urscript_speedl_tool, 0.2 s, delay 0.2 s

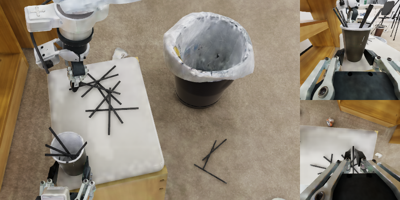R -174 698 456, -18 98 -5, -29 -1 96, 14. L -154 683 268, 0 23 97, 100 0 0, 56. Camera 1138, 0 86 52, 100 0 0

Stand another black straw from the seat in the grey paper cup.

speedl(in_tool([0.001, 0.002, -0.001, -0.02, 0.01, 0.01]), a=5) # right
rq_move(255) # right
speedl(in_tool([0.000, 0.000, 0.000, 0.00, 0.00, 0.00]), a=5) # left
rq_move(127) # left
